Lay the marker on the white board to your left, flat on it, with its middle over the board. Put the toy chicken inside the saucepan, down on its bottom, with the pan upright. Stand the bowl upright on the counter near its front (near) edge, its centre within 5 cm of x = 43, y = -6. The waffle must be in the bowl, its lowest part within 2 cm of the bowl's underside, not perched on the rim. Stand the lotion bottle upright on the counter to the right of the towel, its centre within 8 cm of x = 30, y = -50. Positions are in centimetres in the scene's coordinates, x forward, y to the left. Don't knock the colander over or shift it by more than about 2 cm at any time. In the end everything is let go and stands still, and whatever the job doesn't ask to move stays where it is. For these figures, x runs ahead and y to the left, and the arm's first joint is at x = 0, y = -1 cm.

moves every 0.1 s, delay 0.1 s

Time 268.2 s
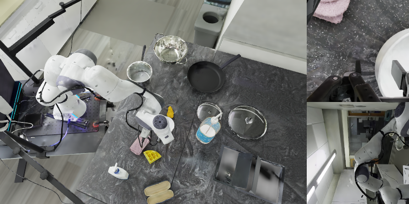C564 R503818349505599516530483594046e409687376

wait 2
R498499501
R498499501
R498499501
R498499501
R498499501
R498499501
R498499501
R498499501
R498499501
R498499501
R498499501
R498499501500500500460
R498499501500500500460
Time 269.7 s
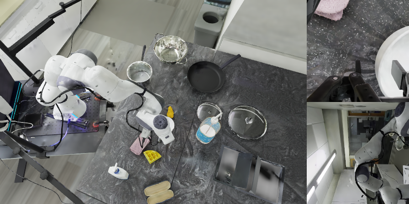C564 R504818349505599516530483594044e409687376

R498499501500500500460
R498499500500500500466
R498499500500500500476
R498499500500500500486
R498499500500500500494
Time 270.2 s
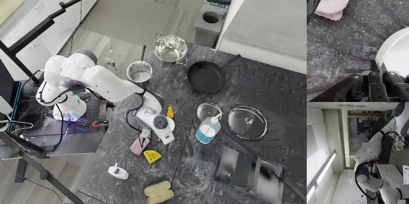C564 R504818349505599516530483594006e409687376

R498500500500500500494
R498500500500500500494
R498500500
hold
hold
hold
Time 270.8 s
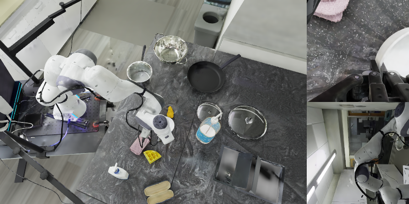C564 R503818349505599516530483594006e408686376

R499487501
R497475502
R479467514
R461464526
R442471538
R430478547
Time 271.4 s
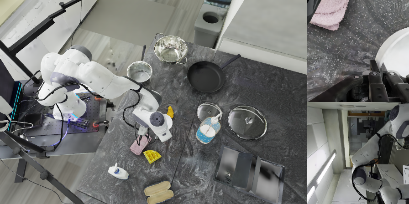C564 R498811352505598517529482594006e403681378

R425484550
R424488550498502498494
R427492548498503497494
R430495545498503497494
R446504535497503497494
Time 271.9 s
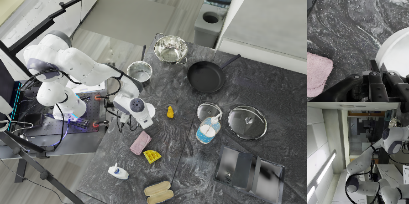C564 R470808370501598518528482594006e384669386

R462511526497503496494
R483515514498503496494
R497517505498503496494
R507517500498502496494
R513518497498501497494
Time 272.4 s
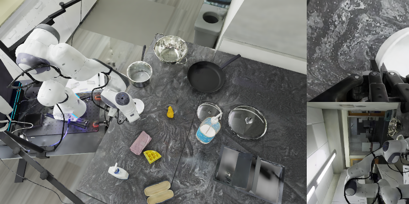C564 R455813379502598518529482594006e375665389

R515514497498501497494
R516510497
R516506498
R517503498
R517501498499500497494
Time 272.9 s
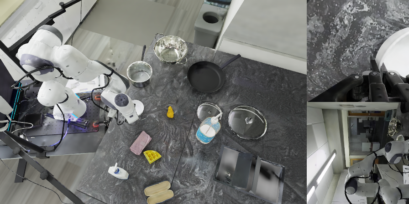C564 R454817379503598517530483594006e378666389

R515501499
R512501499
R508501498
R504501498
hold
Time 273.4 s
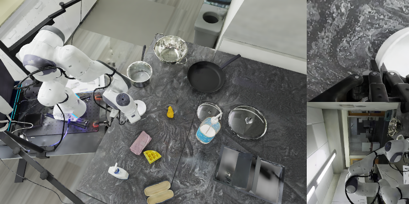C564 R458817378505599516530483594006e380667389

hold
R498499499
R498499499
R498499499
R498499499
R498499500
R498499500
R498499500
R498499500
R498499500
R498499501
R498499501
R498499501
R498499501
R498499501
R498499501500500500520
R498499501500500500520
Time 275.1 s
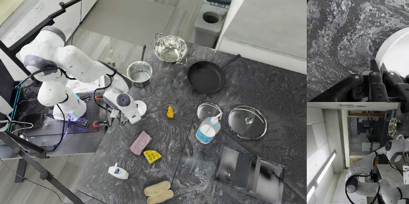C564 R458818378505599516530483594006e381667388

R498499501500500500520
R499499500500500500510
hold
hold
hold
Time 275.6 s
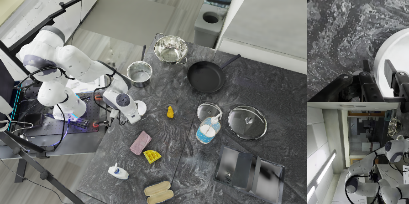C564 R458817378505599516530483594026e380667389

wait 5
R500488498
R499476496
R503468486498491500511
R507463477496482501511
R517471457495477501519
R527480440495475501509
R534494427495474501519
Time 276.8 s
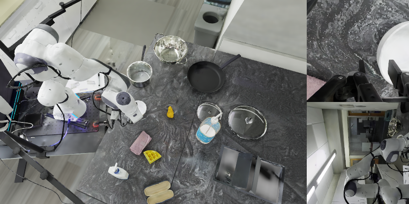C564 R462806370505599513511486598046e375665388

R539504421494473502510
R542513419494472503519
R544518420493471504510
R546520420493471504519
R546520420493471504511
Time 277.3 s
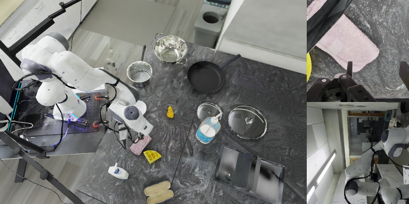C564 R472804345504600508482493598065e384669382

R544519424494472504518
R542518427495474504509
R535517440496478504512
R529516451496482503500
R521515469497488503500
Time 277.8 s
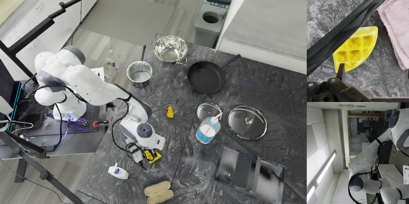C564 R485806321503600502453500588086e397678373

R514513483499493503500
R509511492499496503500
R506509495500498503500
R504508496500498503500
R503508496500498503500
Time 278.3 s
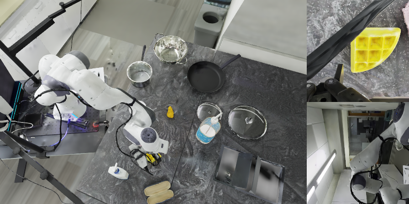C564 R488808316502600500447501585088e401682370

R503508496
R503507496
R502504498
hold
hold
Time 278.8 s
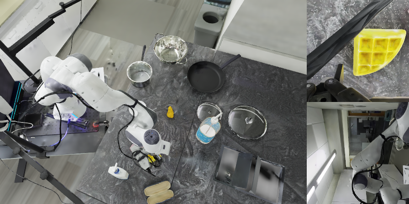C564 R490810314500600500445500584088e403684369

R499498501
R499498501
R498498501
R498498501
R498498501
R498498501
R498498501
R498498501
R498498501
R498498501
R498499501
R498499501
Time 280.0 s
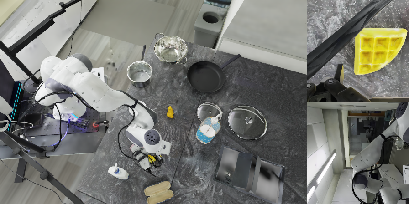C564 R490810314500600500446500584088e403684369

R498500501
R498501501
R498501501
R498501501
hold
hold
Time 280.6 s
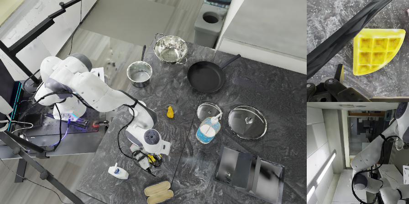C564 R489810315500600501446499584088e403684369

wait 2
R501512500
R501523501
R502531501
R505537499
R507539498
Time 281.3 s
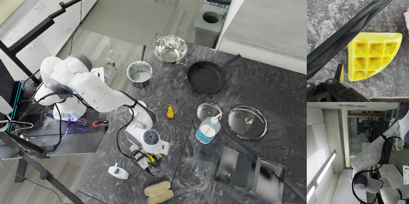C564 R487813316498600501446498584088e403684369

R509539497
R509529497
R510520497
R510511496
R511507496
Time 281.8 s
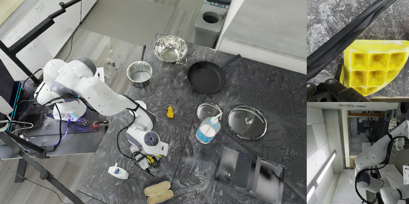C564 R487823316498600501445498584088e407688367

R511506496
R511506496
R509506496
R508506497
R506505498
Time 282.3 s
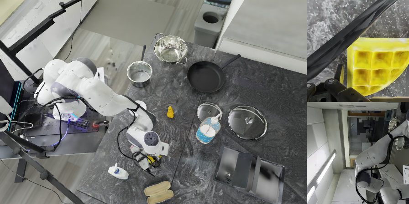C564 R488823316499600500445500584088e407689367

R504503499
R503501500
hold
hold
R499498501
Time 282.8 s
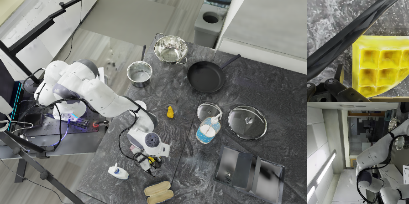C564 R490825315500600500446500584088e408690366

R498499501
R498499501
R498499501
R498499501
R498499501
R498499501
R498499501
R498499501
R498499501
R498499501
R498499501
R498499501500501500460
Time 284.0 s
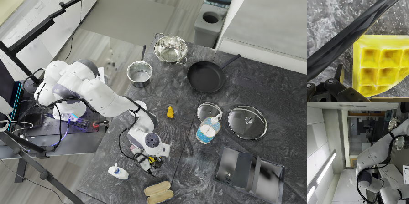C564 R490824315500600500446500584088e408690366

R498499501500501500460
R498499501500501500460
R498499501500500501460
R497499501500500501460
R497500501500500501460
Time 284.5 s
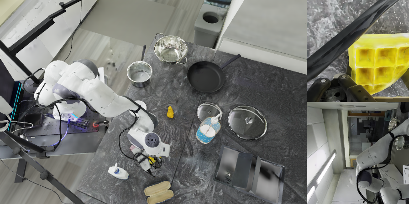C564 R490824315500600500446500584066e408690366

R498499501500500501460
R498499501
R498499501
R498500500
hold
R499489500500502502490
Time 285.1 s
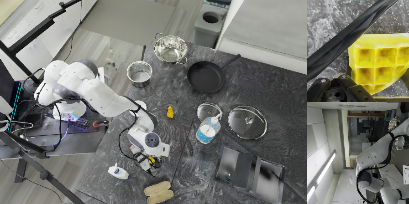C564 R489824315500600501446499584066e408690366

R499478501500504503490
R494466517500510508490
R491458533500515513490
R486460552499517516490
R482465564498518516490
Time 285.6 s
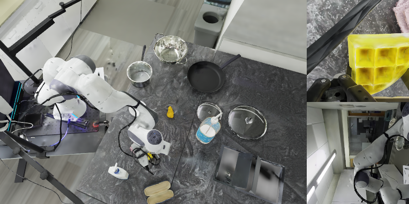C564 R486816322491599504455492589066e406686370

R478473570498518516490
R473478572498519517490
R470480571498520518490
R471480570498520518490
R472479570498520517490
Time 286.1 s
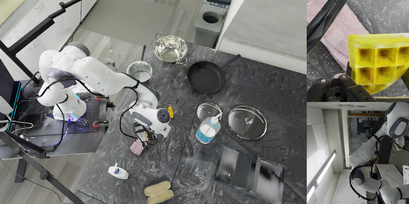C564 R476805354467594511482482597066e402679381

R474479572499521516490
R476480575499521515490
R477481576500520515490
R479488572500520515490
R481495567500521515490
